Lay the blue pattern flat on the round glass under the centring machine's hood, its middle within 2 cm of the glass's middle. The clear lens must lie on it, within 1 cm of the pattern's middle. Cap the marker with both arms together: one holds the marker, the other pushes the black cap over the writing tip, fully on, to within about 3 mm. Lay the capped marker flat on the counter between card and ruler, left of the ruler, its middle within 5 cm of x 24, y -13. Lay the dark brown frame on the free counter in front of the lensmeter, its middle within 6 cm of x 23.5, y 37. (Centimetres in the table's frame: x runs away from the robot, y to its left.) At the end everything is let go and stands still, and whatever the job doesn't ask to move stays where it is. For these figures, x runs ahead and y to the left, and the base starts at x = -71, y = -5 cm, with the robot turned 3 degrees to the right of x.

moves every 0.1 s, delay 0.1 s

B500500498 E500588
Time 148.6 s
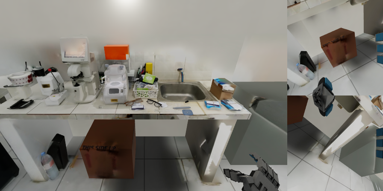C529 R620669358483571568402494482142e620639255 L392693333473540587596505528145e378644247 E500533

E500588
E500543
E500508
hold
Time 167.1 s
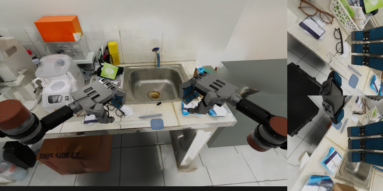C546 R549614347481598501509503400022e658603280 L468623346502599511524489596043e357571306 E500546

B519490498
B519490498
B519490498
B519491497
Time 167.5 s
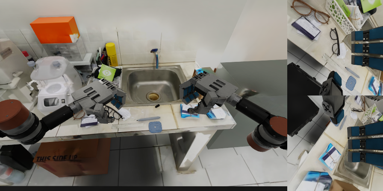C546 R547615346481598501511503401022e657604281 L465624342502599511522489597043e356572301 E500546

B519491498
B519491498
B519490498
B519490498
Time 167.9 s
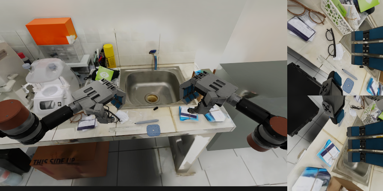C546 R551609347481598501510503401022e660598282 L469618345502599511523489597043e359566304 E500546

B519490497
B519490497
B519491498
B519491498
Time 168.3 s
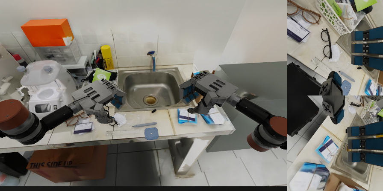C545 R549612347481598501510503401022e659601282 L468621345502599511523489597043e358570304 E500546

B519491498
B519490498
B519490498
B519490498
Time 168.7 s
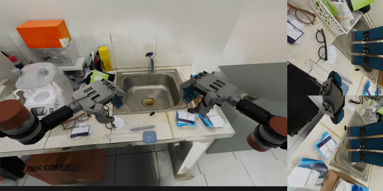C546 R547612344481598501509503400022e655601277 L465621342502599511524489596043e355569303 E500546

B519490497
B519490497
B515493498
B510495499
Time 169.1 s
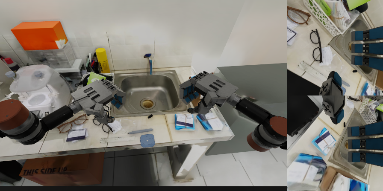C546 R548615346481598501510503401022e657603279 L466623344502599511523489597043e356572303 E500546

B506497499
hold
hold
hold
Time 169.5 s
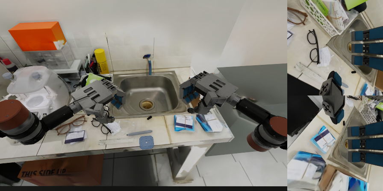C546 R547615345481598501510503401022e656603279 L466623343502599511523489597043e355573302 E500546

hold
L500500500e499501499
L502500498500503498500e496506497
L505501495499506497500e491512494
L504502494499507497500e489516492
L502503492499508496500e486519489
L498506491500509496500e484520486
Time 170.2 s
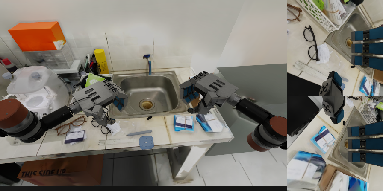C546 R547615344481598501510503401022e656603279 L468624339508599510534488593043e351578298 E500546

L494509490500510498500e483520484
L489512489500511500500e482520481
L484515489500510500500e482519480
L481519488500509502500e483516480
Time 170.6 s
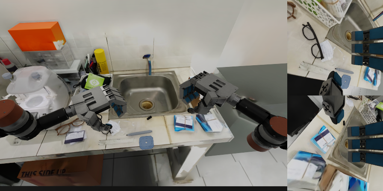C546 R547615345481598501510503401022e656603279 L464628334512599509549487586043e343586291 E500546

L479522487500509504500e485513481
L479520487500508503500e487511483
L479519489500507503500e489510484
L483517491499505504500e492507488
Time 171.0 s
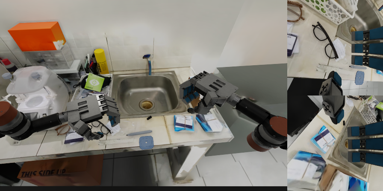C546 R547615345481598501510503401022e656603279 L455637328507599508561489578043e338591284 E500546

L490509495500502503500e496503494
L497503498e498501498
hold
hold
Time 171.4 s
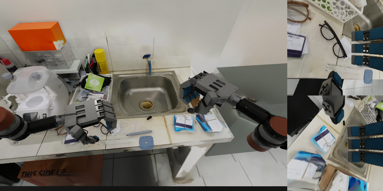C546 R547615345481598501510503401022e656603279 L452640327505600508563491577043e337594282 E500546

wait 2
L501502507e504507500
L502508521501502499500e513519501
L502513529501503498500e519526502
L501510522e516521501
